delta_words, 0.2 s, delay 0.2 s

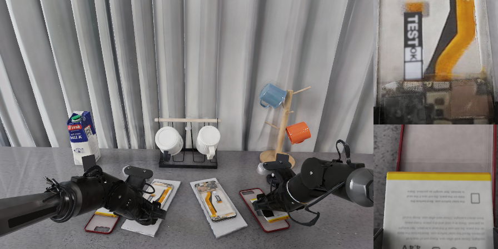R 227 432 453, -16 85 50, 96 1 28, 64. L -119 453 456, 17 82 55, 96 1 -29, 67. Camera 476, 0 39 92, 100 0 0

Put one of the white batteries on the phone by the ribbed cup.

R up 21 away 9 tipaway 3 close 5 L right 0 tipaway 0 close 6
